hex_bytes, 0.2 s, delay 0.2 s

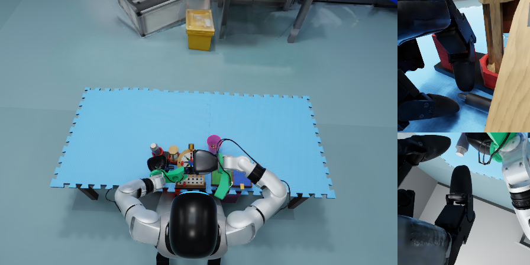R 1 866 363, -38 86 34, -90 -26 -35, 20, tips 7 72 125, 4 102 118, -42 46 51. L -133 1092 468, 18 97 17, -1 17 -99, 15, tips -4 -78 126, -5 -100 122, -46 -48 60. Camera 1105, 2 85 52, 100 -2 0

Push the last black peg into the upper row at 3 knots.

800800800800800800B8D8008008008008008008008008007FF7FE827800800800E3A800800800800800800800800800
